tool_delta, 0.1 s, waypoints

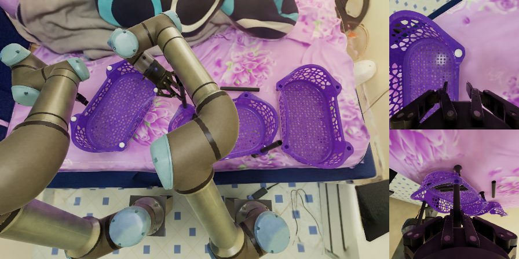R -64 729 346, 70 57 -43, 52 0 85, 20. L -539 814 363, 11 99 -6, -89 13 45, 50. Camera 933, -1 96 26, 100 1 0

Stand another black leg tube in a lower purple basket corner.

R508502506500500500480 L501501501500500500499
